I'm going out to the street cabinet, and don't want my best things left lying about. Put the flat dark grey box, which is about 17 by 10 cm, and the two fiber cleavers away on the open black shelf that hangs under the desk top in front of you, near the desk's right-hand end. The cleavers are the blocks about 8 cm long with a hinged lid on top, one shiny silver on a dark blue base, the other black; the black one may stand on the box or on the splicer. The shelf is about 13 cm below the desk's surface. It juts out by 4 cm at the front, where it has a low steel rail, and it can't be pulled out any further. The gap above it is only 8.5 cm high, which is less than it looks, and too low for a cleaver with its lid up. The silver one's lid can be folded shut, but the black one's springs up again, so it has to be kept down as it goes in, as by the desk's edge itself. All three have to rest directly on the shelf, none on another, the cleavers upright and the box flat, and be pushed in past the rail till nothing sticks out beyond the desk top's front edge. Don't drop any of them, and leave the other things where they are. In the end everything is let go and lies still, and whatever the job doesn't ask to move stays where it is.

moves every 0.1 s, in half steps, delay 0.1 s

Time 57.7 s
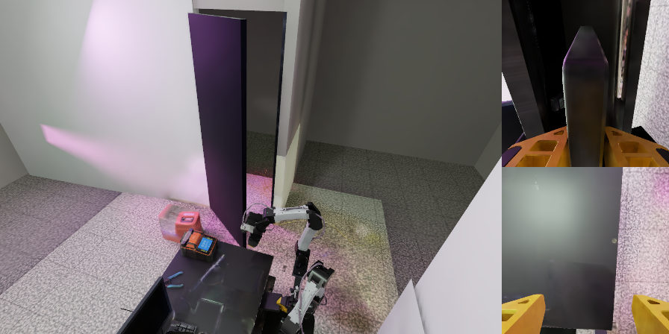C535 R505809489466593511527499596057 L540866425409531527528595486019

L464522540514508518490
L466520538512508518490
L480512532510508514490
L494504524508508508490
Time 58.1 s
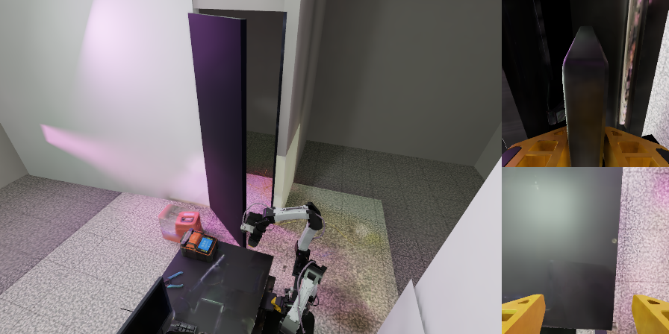C535 R505809489466593511527499596057 L533871428407522529520597489019

L504500518508508502490
L506498516508506502490
L504496514504506502490
L504496512
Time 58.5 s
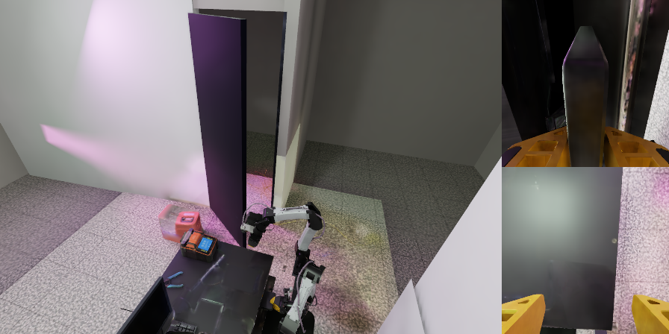C535 R505809489466593511527499596057 L532871430407520531518598491019

L504498510
L504498506
L502500506
L502500504
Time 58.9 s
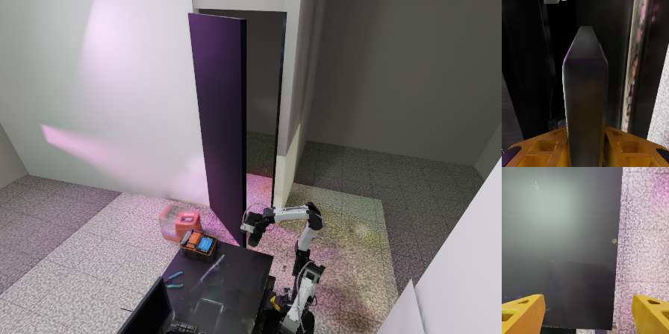C535 R505809489466593511527499596057 L532871431407519532517598491019

hold
hold
hold
L502510500500498498526
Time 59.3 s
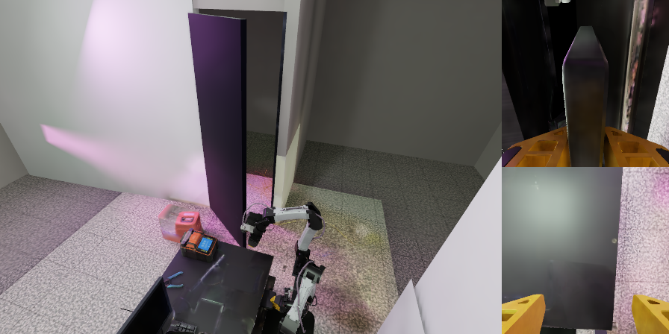C535 R505809489466593511527499596057 L533871431407519533517598492019

L500518500500498496526
L500526498498498496520
L496530492494498496500
L510528484490496486500
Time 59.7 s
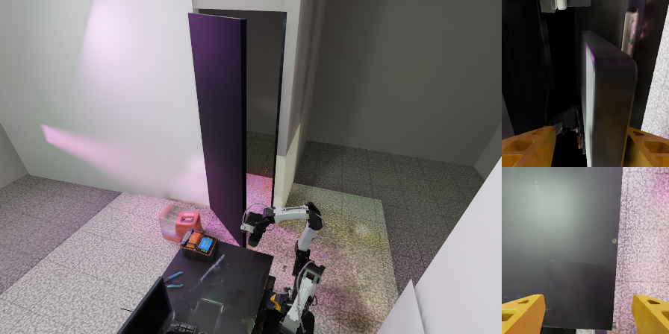C535 R505809489466593511527499596057 L533873432408520534519598494044

L524522478484496478500
L536514468478494470500
L550506470478494464500
L552504476482494462500
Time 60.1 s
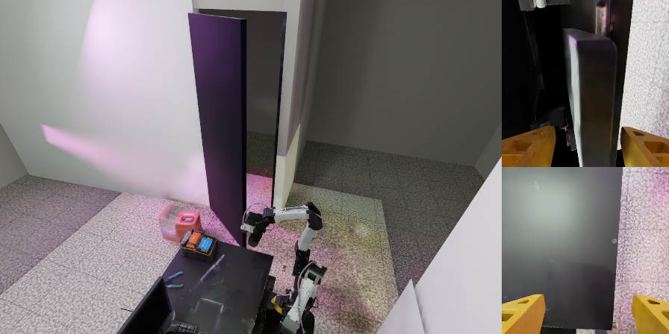C535 R505809489466593511527499596057 L535876431410526534524597490044

L542506474484492466500
L526508474484492476500
L516510478488492482500
L510508482492494486500
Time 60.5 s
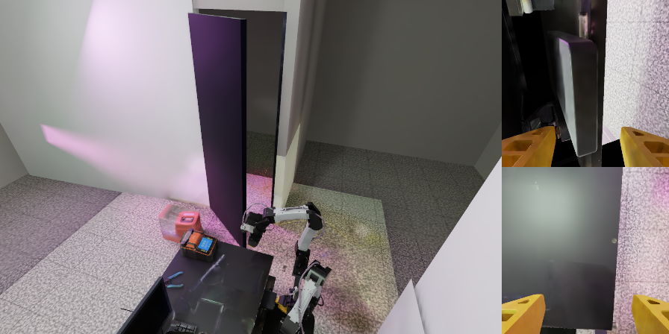C535 R505809489466593511527499596057 L542875430414540532537592485044

L508504484494494488500
L508502488496496490500
L510502490498496490500
L508502492498496492500
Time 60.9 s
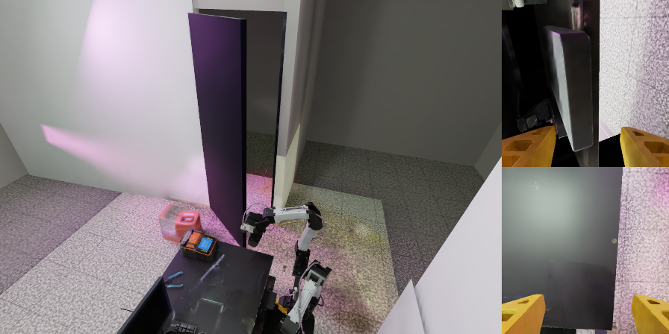C535 R505809489466593511527499596057 L542876428414542530539591484044

L504502494498498494500
L502502496
hold
hold
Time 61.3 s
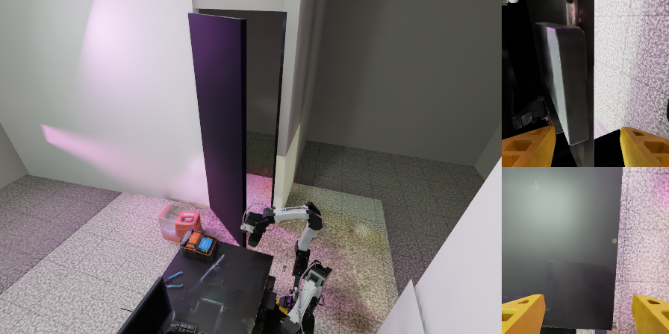C535 R505809489466593511527499596057 L543876427416545528542589484044

hold
hold
L500498502500500500460
L500498502500500500460
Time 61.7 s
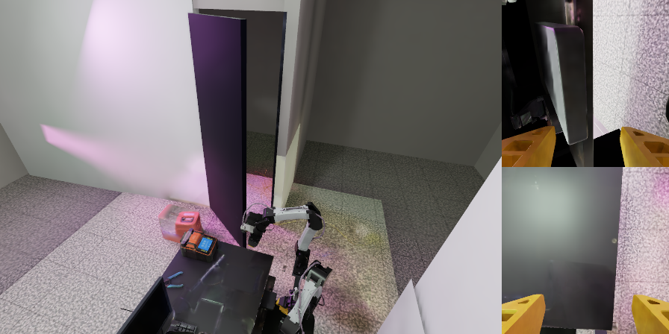C535 R505809489466593511527499596057 L543876427416546528543589484032

L500498500500500500480
hold
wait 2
L482500508500500498500
L462500516498500494500
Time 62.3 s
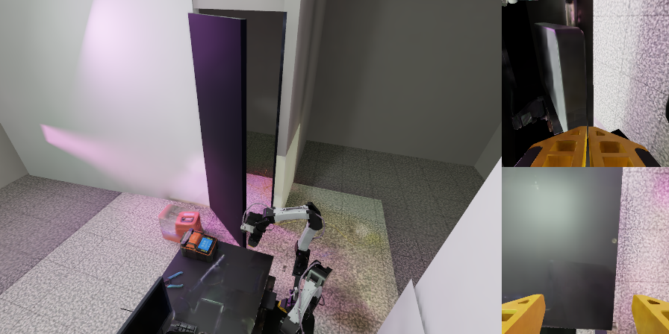C535 R505809489466593511527499596057 L543876428416546529543589484000

L446496522494502494500
L434490522488504498500
L434490520482508502500
L432490518478510504500
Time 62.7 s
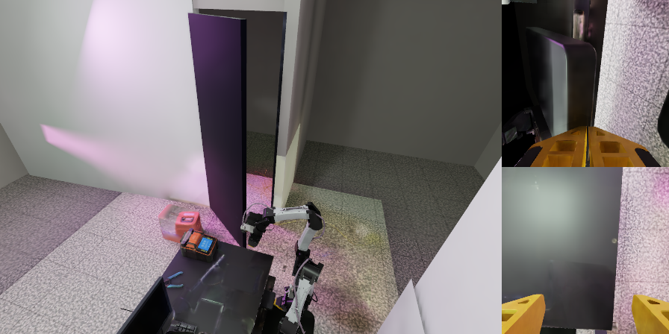C535 R505809489466593511527499596057 L537877432421554530553584489000

L432492516478510504500
L434494514478508504500
L436500510478508504500
L440504508480508502500
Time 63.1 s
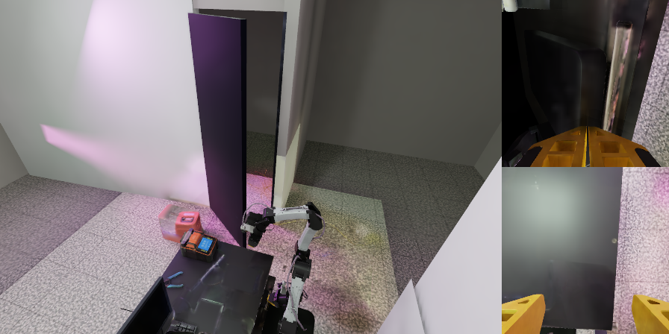C535 R505809489466593511527499596057 L527876436423556530555582487000

L442508504480506502500
L446510504480506500500
L464510500482506500500
L480510494484506500500
